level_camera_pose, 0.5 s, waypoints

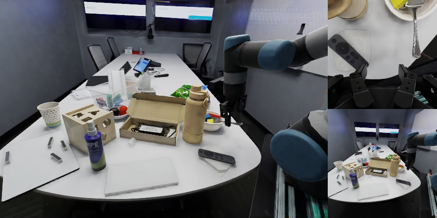R 284 300 545, 17 98 -2, 81 -13 58, 58. Camera 446, 1 43 90, 100 -3 0
R571575386517598498581487558058

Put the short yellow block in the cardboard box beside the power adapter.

R566572420524597492594474477058
